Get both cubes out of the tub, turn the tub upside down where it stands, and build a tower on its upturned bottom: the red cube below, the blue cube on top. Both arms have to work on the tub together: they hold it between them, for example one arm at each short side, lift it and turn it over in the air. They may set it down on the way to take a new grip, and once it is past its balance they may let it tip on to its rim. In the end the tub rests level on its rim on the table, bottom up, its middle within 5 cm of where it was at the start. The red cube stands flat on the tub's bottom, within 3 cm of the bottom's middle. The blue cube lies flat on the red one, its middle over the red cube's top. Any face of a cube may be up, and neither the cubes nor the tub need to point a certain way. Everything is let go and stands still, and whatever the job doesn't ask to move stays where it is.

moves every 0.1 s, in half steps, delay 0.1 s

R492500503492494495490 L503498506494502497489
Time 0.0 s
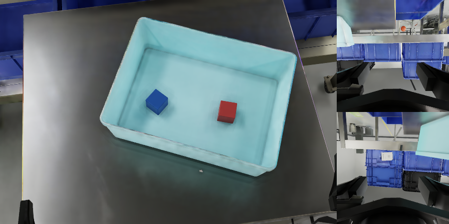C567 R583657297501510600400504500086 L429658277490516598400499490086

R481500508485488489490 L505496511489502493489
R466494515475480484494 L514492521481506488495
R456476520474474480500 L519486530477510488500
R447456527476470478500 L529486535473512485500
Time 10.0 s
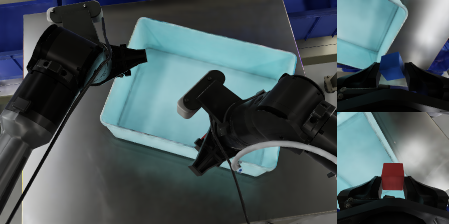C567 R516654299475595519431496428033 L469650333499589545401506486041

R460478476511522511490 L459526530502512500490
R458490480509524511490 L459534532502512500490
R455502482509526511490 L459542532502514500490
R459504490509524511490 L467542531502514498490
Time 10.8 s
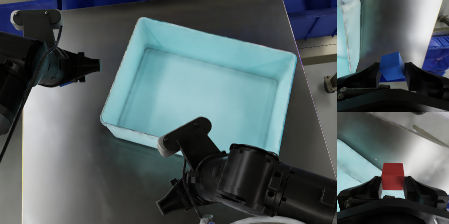C567 R509662284483596521412495452033 L450662337498591541400500497041

R457548512510526505490 L475576532500514498490
R460542516511522507490 L481570530500512498490
R464546519511520507490 L487572527502510498490
R466546521511514507490 L494570526502508496490
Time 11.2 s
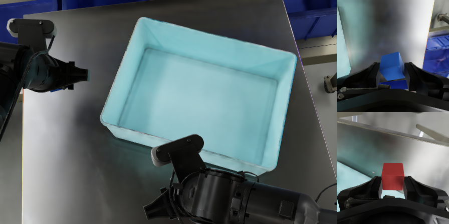C567 R507672282490597522406497467033 L443671338499592539400497504041

R468544521511512507490 L498568524505506494490
R468536521513508507490 L500558522505504494490
R472526523513500507490 L506550521503502494490
R474518524511494507490 L510542519503500494490
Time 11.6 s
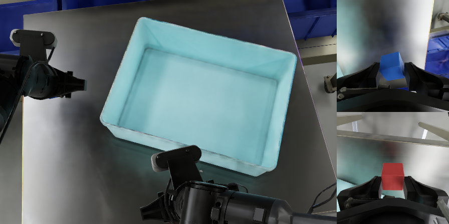C567 R506682281493597523403499477033 L441680339499592538400496507041

R474512524512492505490 L510538517503498492490
R476506524512492505490 L511534515503498492490
R476504524511492507490 L511532515503498492490
R476504524511490507490 L511530515503498492490
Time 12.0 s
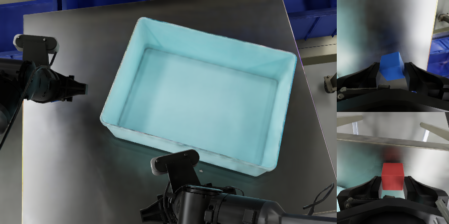C567 R506687281495597523403500476033 L441684339499593537400496508041

R476504524511490507490 L513530515503498492490
R480498522512492505490 L511526513503498494490
R484496521510492503490 L511522511501498494490
R484496521510492503490 L511518511501498494490
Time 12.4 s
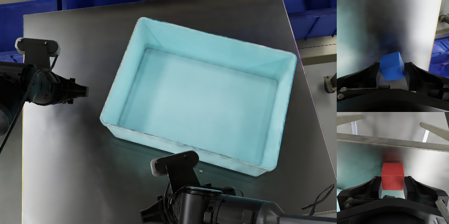C567 R506688281494597523403500476033 L441686338499593537400496508041

R484496521510492503490 L511516513503498494490
R484496521510492503532 L511514513503498492524
R484496521510492503532 L511514513503498492524
R482494520510492503523 L511514513503498494517
